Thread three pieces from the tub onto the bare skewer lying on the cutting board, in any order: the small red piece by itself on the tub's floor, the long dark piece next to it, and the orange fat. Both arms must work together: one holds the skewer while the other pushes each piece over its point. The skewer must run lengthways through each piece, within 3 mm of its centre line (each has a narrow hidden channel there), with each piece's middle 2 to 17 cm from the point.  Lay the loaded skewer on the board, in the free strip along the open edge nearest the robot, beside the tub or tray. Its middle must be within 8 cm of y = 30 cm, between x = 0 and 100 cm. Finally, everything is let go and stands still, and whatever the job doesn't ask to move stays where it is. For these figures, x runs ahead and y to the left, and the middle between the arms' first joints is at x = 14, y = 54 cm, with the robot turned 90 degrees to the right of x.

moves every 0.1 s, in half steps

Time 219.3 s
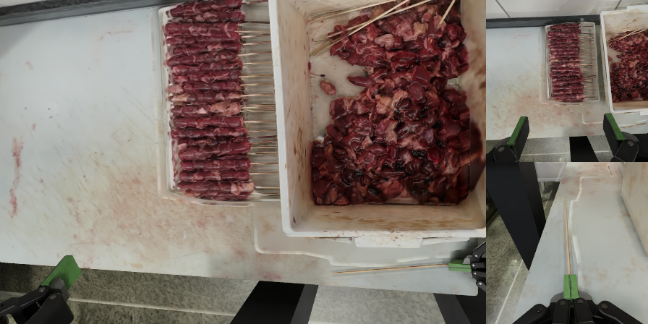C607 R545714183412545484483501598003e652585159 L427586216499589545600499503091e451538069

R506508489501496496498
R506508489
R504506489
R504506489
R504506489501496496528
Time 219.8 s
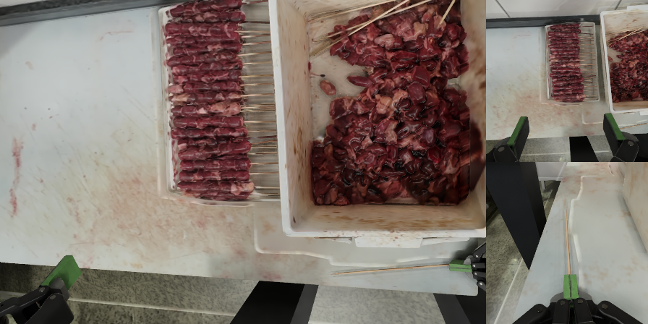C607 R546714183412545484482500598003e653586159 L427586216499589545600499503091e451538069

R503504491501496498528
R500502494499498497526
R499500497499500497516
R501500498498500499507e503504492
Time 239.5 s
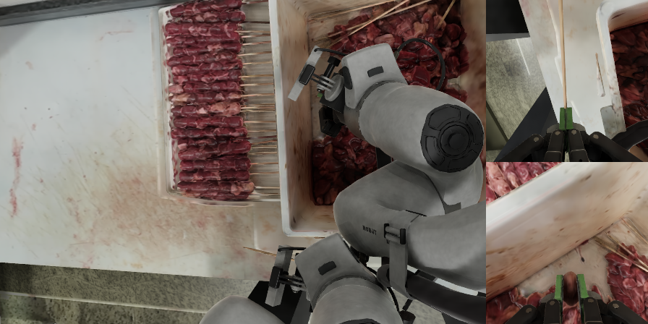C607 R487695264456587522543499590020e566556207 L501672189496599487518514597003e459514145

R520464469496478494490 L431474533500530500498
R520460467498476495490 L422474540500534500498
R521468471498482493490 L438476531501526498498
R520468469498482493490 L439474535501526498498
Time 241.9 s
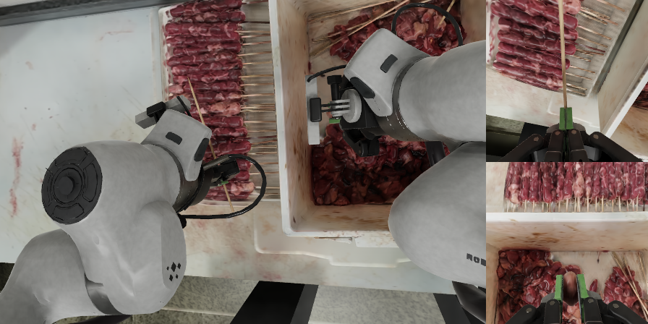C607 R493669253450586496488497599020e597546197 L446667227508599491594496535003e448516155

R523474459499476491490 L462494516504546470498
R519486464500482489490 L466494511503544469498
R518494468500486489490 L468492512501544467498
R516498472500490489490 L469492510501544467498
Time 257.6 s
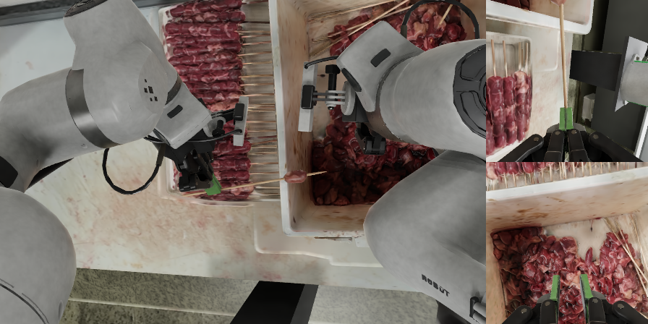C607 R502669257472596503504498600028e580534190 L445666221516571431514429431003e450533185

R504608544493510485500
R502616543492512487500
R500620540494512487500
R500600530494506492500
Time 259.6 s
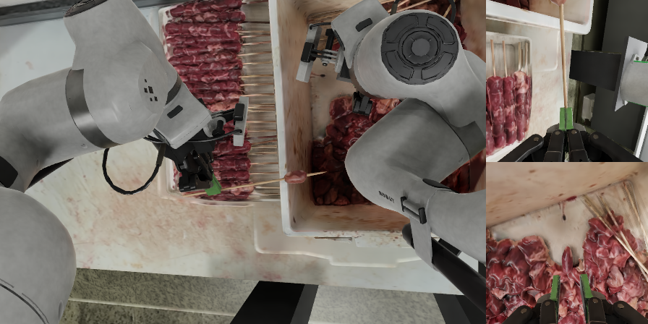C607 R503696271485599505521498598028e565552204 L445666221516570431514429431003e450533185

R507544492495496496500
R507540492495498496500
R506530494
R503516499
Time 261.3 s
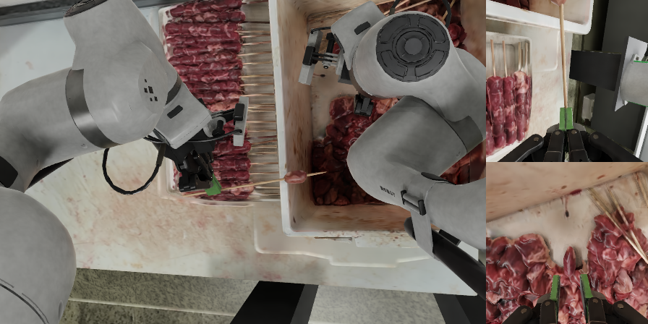C607 R503701270487599503519500598028e565556206 L445666221516570431514429431003e450533185

hold
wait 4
R480508508500494500500
R459518513500488500500
R459518513500488500500
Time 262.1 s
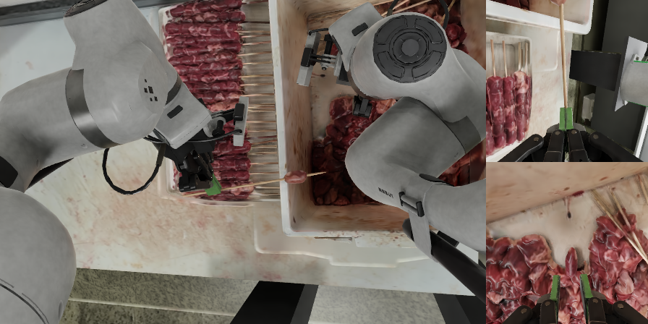C607 R502701269487599502518500598028e564556206 L445666221516570431514429431003e450533185

R465532515500488500500
R476546515499490502500
R486558514499492502500
R493564514499494502500
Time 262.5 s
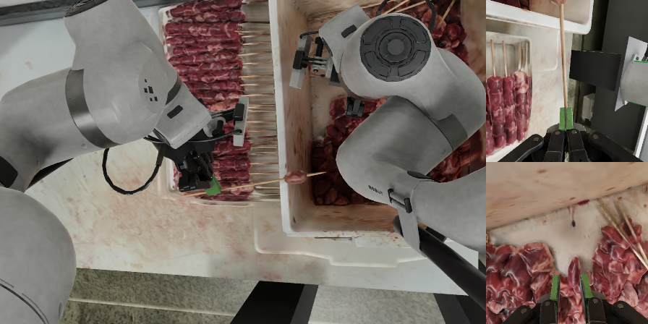C607 R500704269487599501516501599028e563558207 L445666221516570431514429431003e450533185

R492556516
R493548519504494501500
R493540519504494501500
R491536518504494501500
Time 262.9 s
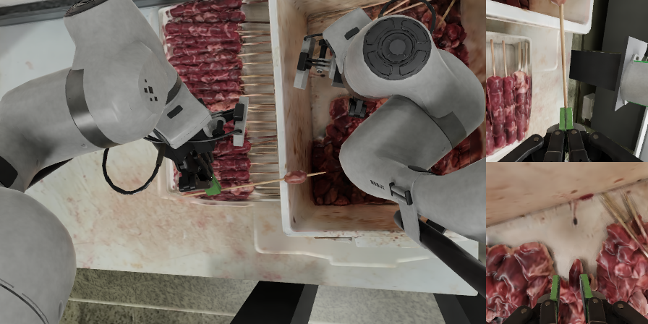C607 R501708269487599500516502599028e563562209 L445666221516570431514429431003e450533185

R490534517506494502500
R487534519506494502500
R488536517506494502500
R488536517504494501500
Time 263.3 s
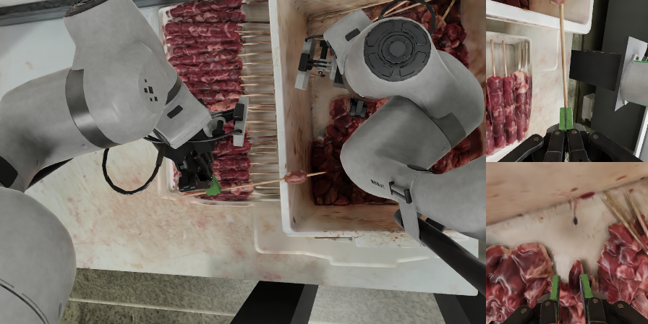C607 R501710269487599500516502599028e562563209 L445666221516570431514429431003e450533185

R488536517504494501500
R487534519504494501500
R487534519506494502500
R488534517504494501500
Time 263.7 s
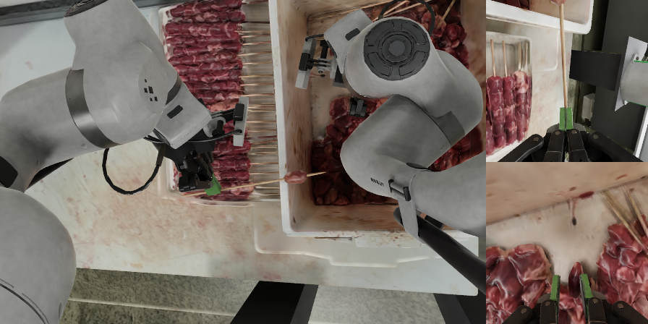C607 R501711269487599500516502599028e562564209 L445666221516570431514429431003e450533185

R486534514504494501500
R487534512504494501500
R488534511504494501500
R486534510504494501500
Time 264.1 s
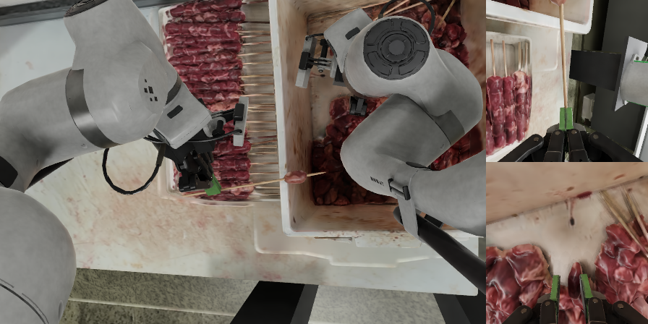C607 R501711270488599501516501599028e562564209 L445666221516570431514429431003e450533185

R486534510503494503500
R487532508
R487532508
R487532506
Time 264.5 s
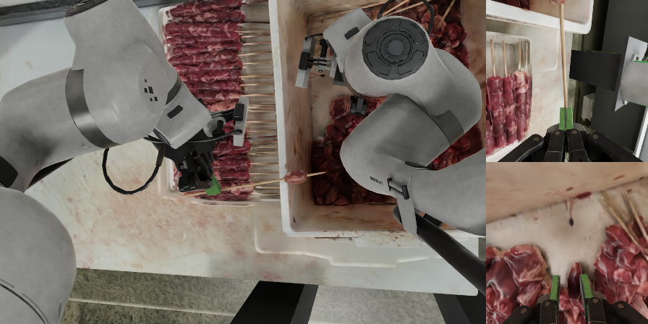C607 R501711270488599501515501599028e562565210 L445666221516570431514429431003e450533185

R487530506
R487530506
R487530506
R487530506
R487530506
R487530506
R487530506
R487530506
R488530504
R488530504
R489528500
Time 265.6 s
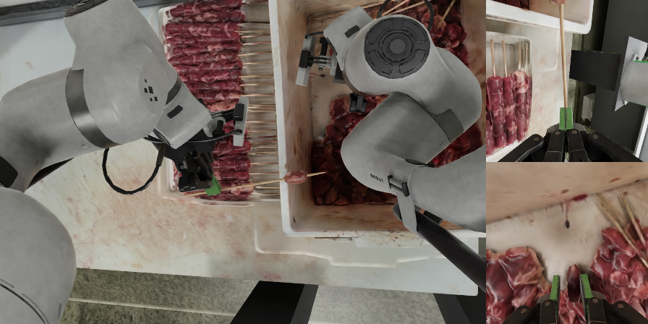C607 R500712272487599502515500599028e562566210 L444666221516570431514429431003e450533185

R489526496
R489524494
R490524492
R490522492
R490522492
R490522492
R490522492
R490522492
R490522492
R490522492
R490522492
R495502496
R500484500
R494482494
R487480489
R487484489
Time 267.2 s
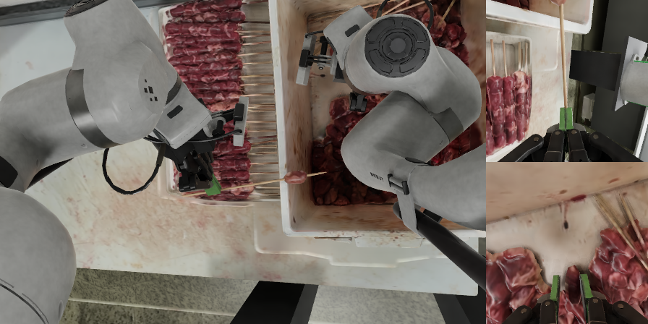C607 R500712272486599502514500599028e562566210 L444666221516570431514429431003e450533185

R487486489
R491492490
R496496492
R500502494
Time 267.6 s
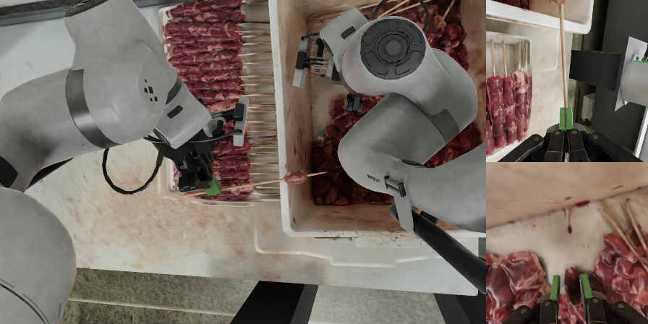C607 R499712271486599502514500599028e561566210 L444666221516570431514429431003e450533185

R501506496
R501510496
R501514496
R501516496
R501518496
R499518496
R500518494
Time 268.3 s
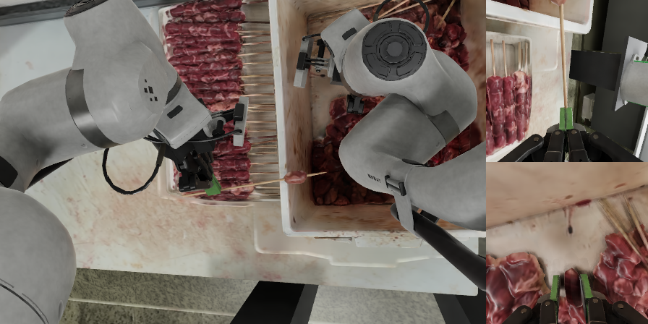C607 R499714271486599502514500599028e561567210 L444666221516570431514429431003e450533185

R501514496
R501512496
R501510496
R501508496
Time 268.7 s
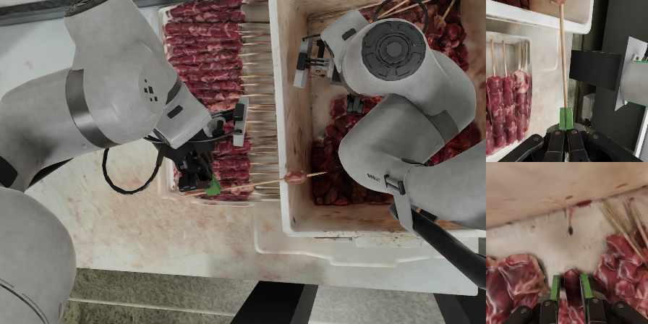C607 R499714271486599502514500599028e561568211 L444666221516570431514429431003e450533185

R503508497
R503506497
R503504497
R503504497
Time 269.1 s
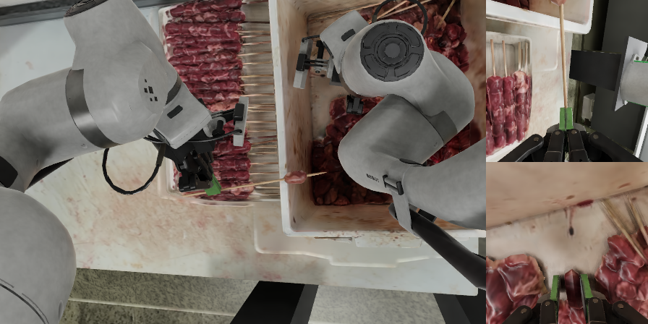C607 R499715271486599502513500599028e561568211 L444666221516570431514429431003e450533185

R503502499
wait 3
R503500499500502500472
R503500499500502500472
R501500498500502500474
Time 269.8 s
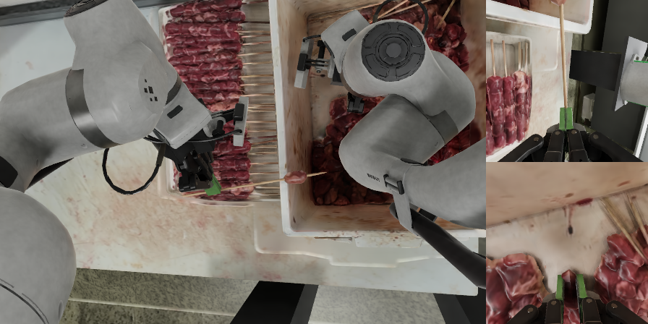C607 R499715271486599502513500599018e561568211 L444666221516570431514429431003e450533185

R499500496498500499483
R499500496498500499483
R499500496498500499483
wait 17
R499494496
R499490496
R502470494
R505450493
R508420477499496497490
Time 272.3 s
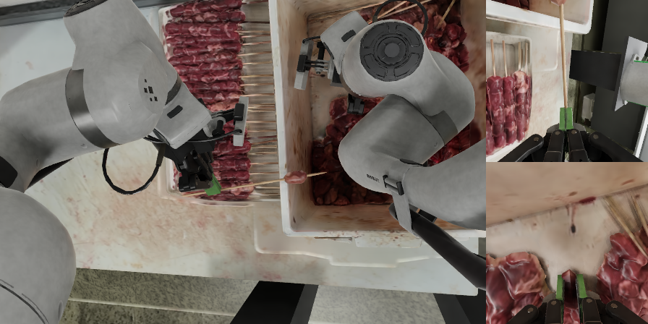C607 R499715270487599501513500599018e561567210 L444666221516570431514429431003e450533185

R510388467501494498490
R515362435501486496490
R518344409500480494490
R520372426502484494490
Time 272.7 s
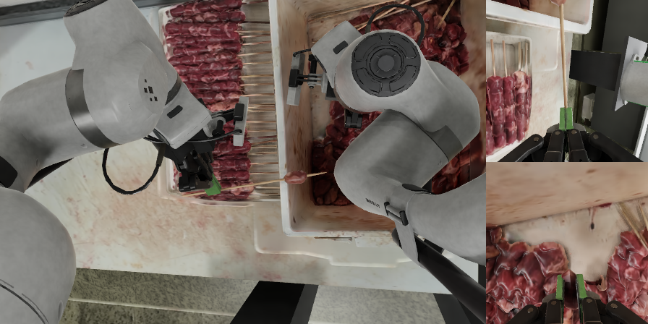C607 R498702262488599499507501600018e562556205 L444666221516570431514429431003e450533185

R525372418502482494490
R528372410504478495490
R526364397502474494490
R526354390505474493490
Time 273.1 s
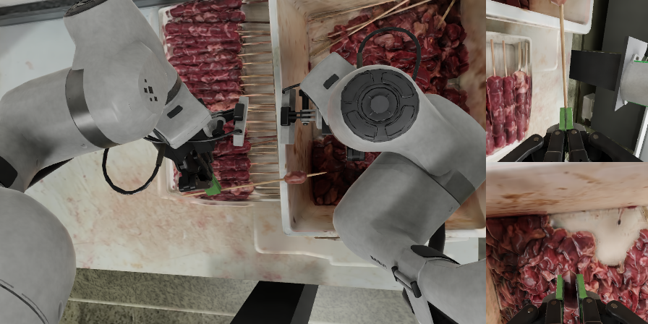C607 R499688249491600497496502600018e565542196 L444666221516570431514429431003e450533185

R526382422505482493490
R527392431506484494490
R523400436506484494490
R514420450506488496490
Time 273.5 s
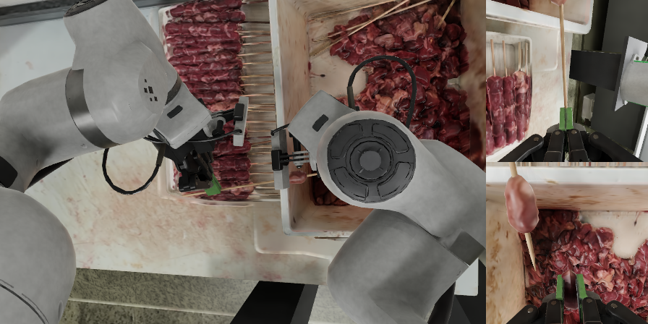C607 R499676237494600496487503599018e567530186 L444666221516570431514429431003e450533185

R508436467506492496490
R504452482505494498490
R502462494504496499490
R498470499
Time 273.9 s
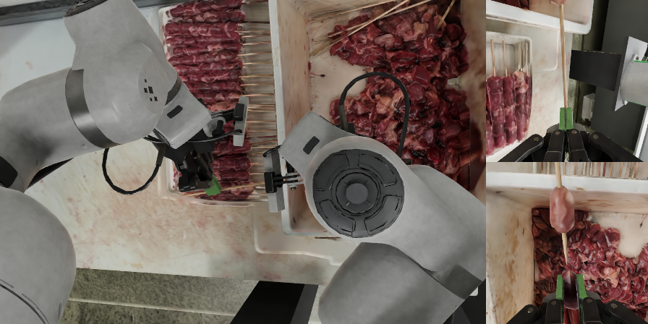C607 R499672232495600497484503599018e566526180 L444666221516570431514429431003e450533185

R495472502
R490472503
R488472504
R492472506
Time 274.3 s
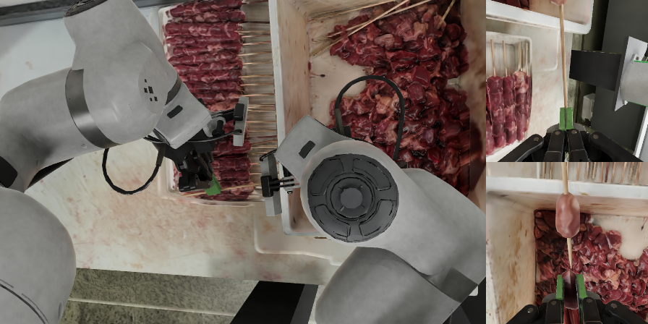C607 R498672231495600496483503598018e566526180 L444666221516570431514429431003e450533185

R495474509
R497474509
R499474510506502500490
R499474510506502500490
R499474510506502500490
R499476510
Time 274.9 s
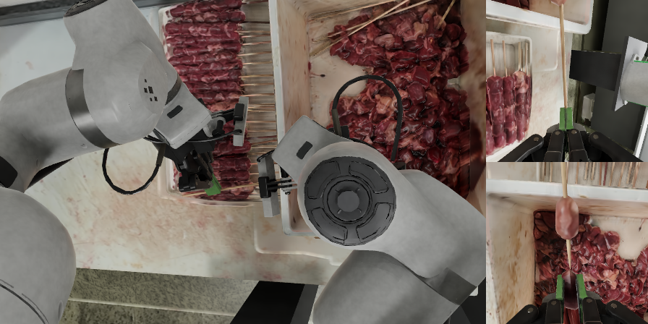C607 R497670232495600498482502598018e566526179 L444666221516570431514429431003e450533185

R500482506
R503490503
R504498499
R503502497
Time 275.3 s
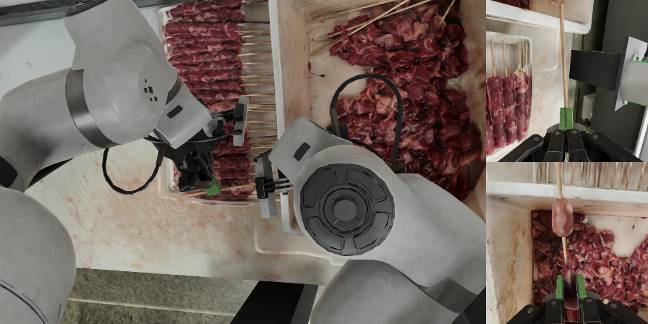C607 R497668232495600500483500599018e566524177 L444666221516570431514429431003e450533185

R501504498
hold
hold
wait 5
R497502501497500508490
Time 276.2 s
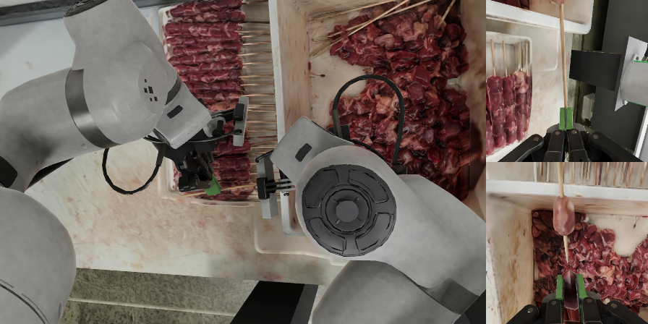C607 R497668232495600499484500599018e566524177 L444666221516570431514429431003e450533185

R496502501495502513490
R496504501495502520490
R496506501496500524490
R494508500495498526490
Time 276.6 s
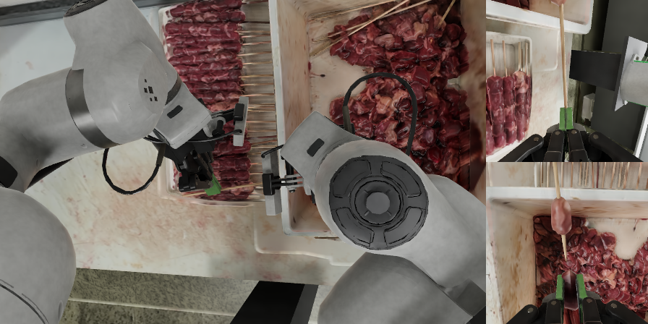C607 R497668232488599497487501599018e569524178 L444666221516570431514429431003e450533185

R494508498495496526490
R492506499497496527490
R490506499497498527490
R490504499500498519490
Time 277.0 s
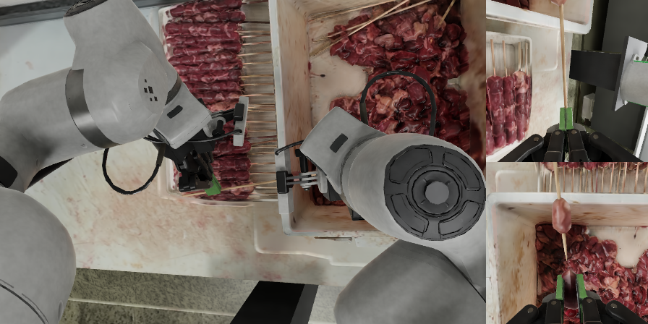C607 R497668232478598495487502599018e574525180 L444666221516570431514429431003e450533185

R492504499500496513490
R490504499501496509490
R489502500502496507490
R491502501502496505490
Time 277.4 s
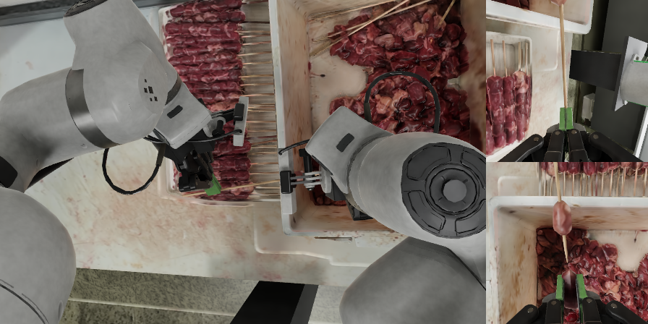C607 R497668232474596494487502599018e576526181 L444666221516570431514429431003e450533185

R496502501
hold
hold
hold
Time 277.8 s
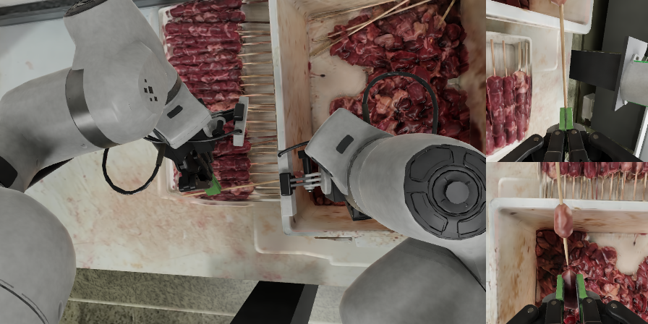C607 R496668232473596495485501599018e576526181 L444666221516570431514429431003e450533185

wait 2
R497500501
R492498499
R488498498
R484498497
R480498497
R476498496
R478498496
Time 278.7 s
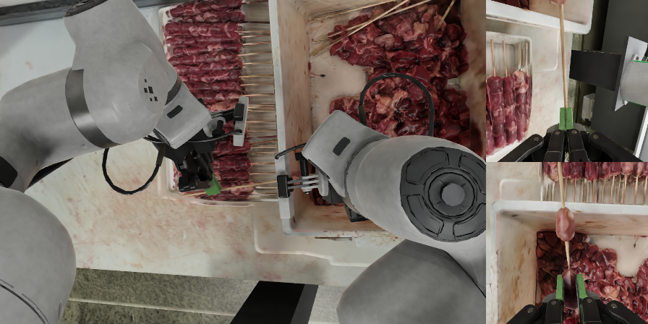C607 R495668231473596495484501599018e576527182 L444666221516570431514429431003e450533185

R483498500
R487498502
R488498504
R490498505
R490498505
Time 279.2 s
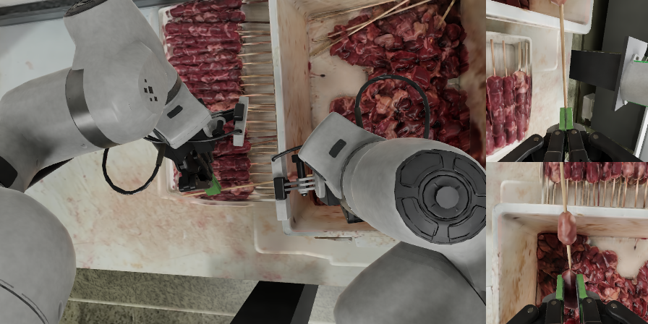C607 R494668231473596495484501599018e576527182 L444666221516570431514429431003e450533185

R490500503
R495500502
hold
hold
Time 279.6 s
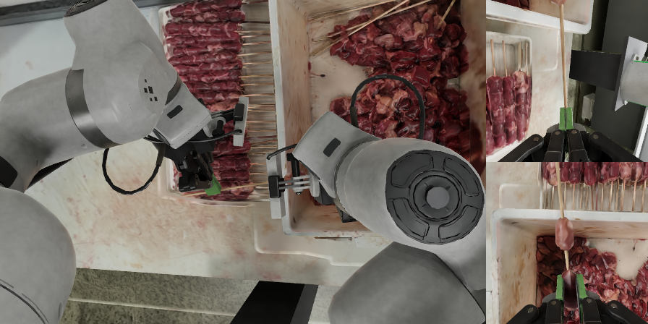C607 R493668231473596495486501599018e575527182 L444666221516570431514429431003e450533185

hold
hold
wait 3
R495500496
R489500496
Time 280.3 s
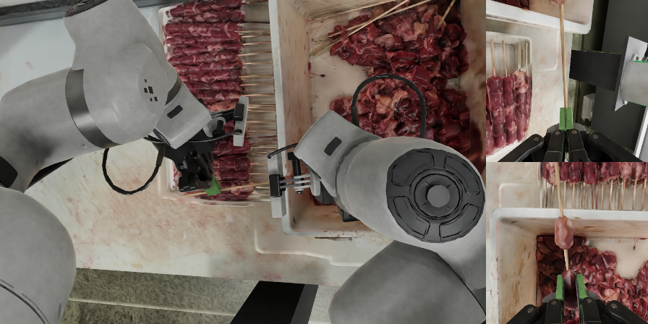C607 R493668231473596495486501599018e574527182 L444666221516570431514429431003e450533185

R479498494
R470498494
R462500493
R458500493
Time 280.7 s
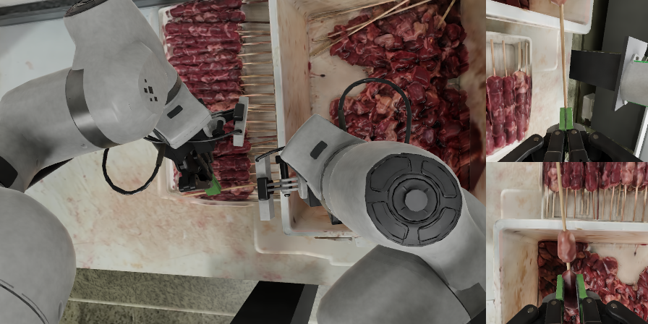C607 R488668230473596495486502599018e572527182 L444666221516570431514429431003e450533185

R454500492
R453500494
R463500495
R467500497
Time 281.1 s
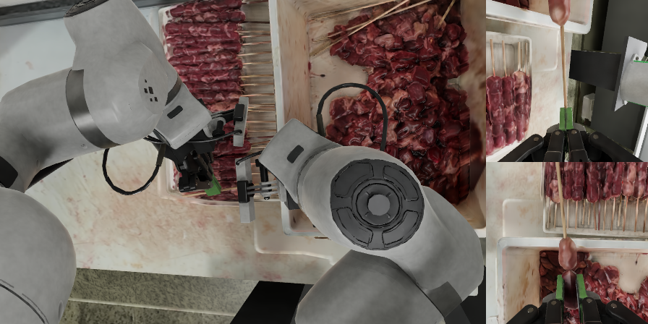C607 R482668228473596494486502599018e569528183 L444666221516570431514429431003e450533185

R471500498
R471500498
R475502498
R479502499
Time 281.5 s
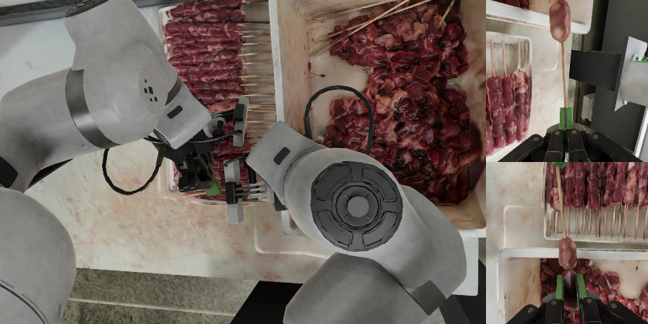C607 R479667228473596494486502599018e567528183 L445666221516570431514429431003e450533185

R481502500
R483502500
R485502499
R489502500
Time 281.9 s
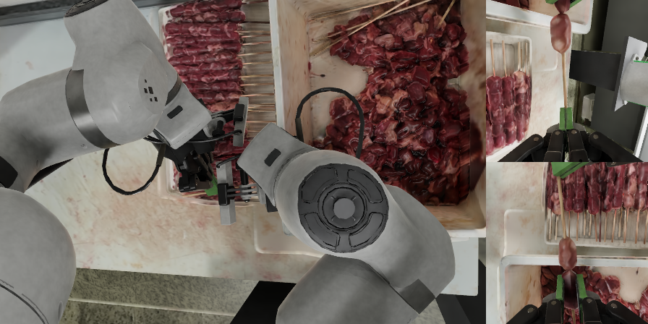C607 R476668227473596494486502599018e566529184 L445666221516570431514429431003e450533185

R493502502
R497502503
hold
hold
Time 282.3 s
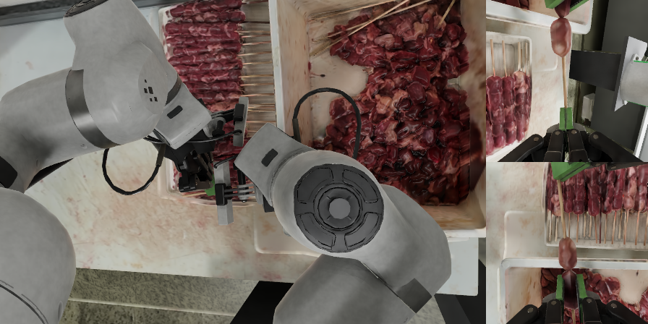C607 R475668227473596494486502599018e565529184 L445666221516570431514429431003e450533185

hold
hold
hold
hold
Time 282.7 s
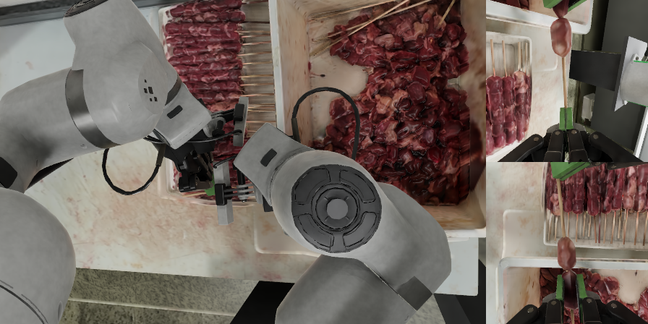C607 R475668227473596495486502599018e565529184 L445666221516570431514429431003e450533185

hold
hold
hold
hold
R500498500500500500524
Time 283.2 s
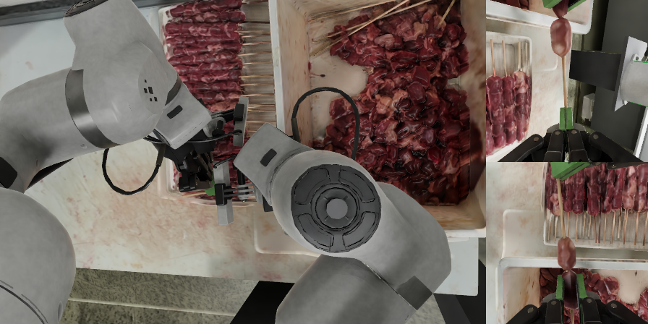C607 R475668227473596495486502599018e565530185 L445666221516570431514429431003e450533185

R500498500500500500524
R500498500500500500524
R501498498500500500516
R501500498500500500507
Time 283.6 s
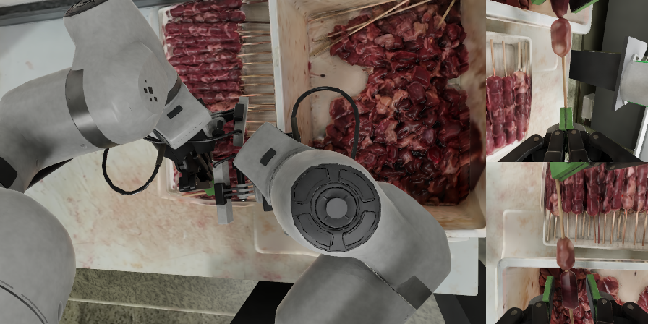C607 R475668228473596495486501599042e565530185 L445666221516570431514429431003e450533185

hold
hold
hold
hold
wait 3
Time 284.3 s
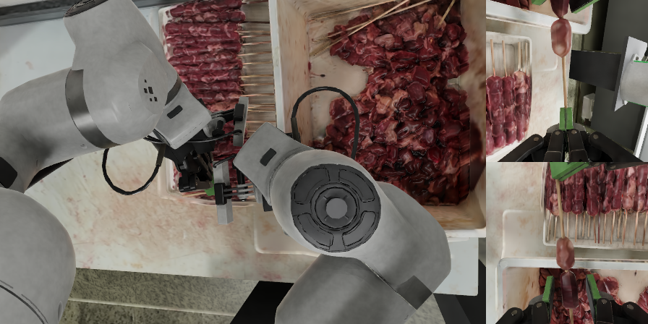C607 R475668228473596495486501599042e565530185 L445666221516570431514429431003e450533185

hold
hold
R507482498
R511466500
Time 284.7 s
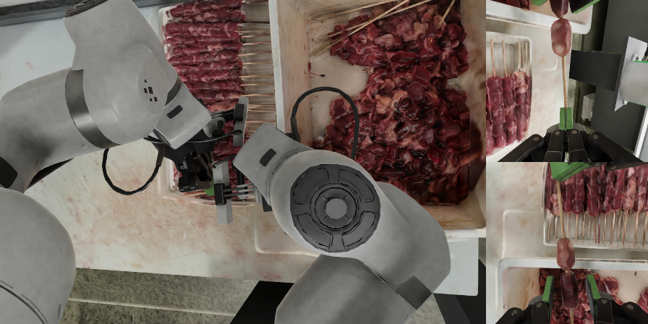C607 R475667227473596495485502599042e566529184 L445666221516570431514429431003e450533185

R524450509500494500500
R540438519500490500500
R563452537500478500500
R577470551500468500500
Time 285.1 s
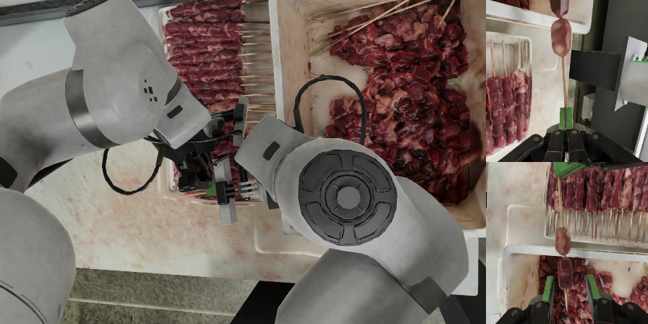C607 R480661230474596493479502598042e571527182 L445666221516570431514429431003e450533185

R569486546499468502500
R564494548499464504500
R558498551498460506500
R544498543497464508500
